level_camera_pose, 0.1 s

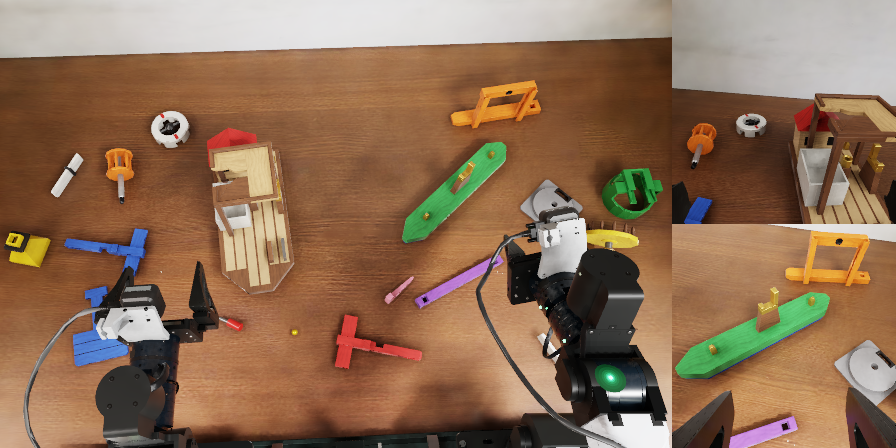R 266 719 268, -10 54 83, 98 -9 17, 52. L -228 717 218, -4 8 100, 99 -9 5, 95. Camera 914, 0 93 37, 100 0 0
R567680317490554583598491517052 L443679304496508600599491505095

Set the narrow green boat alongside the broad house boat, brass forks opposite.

R565675325483562577593485533051
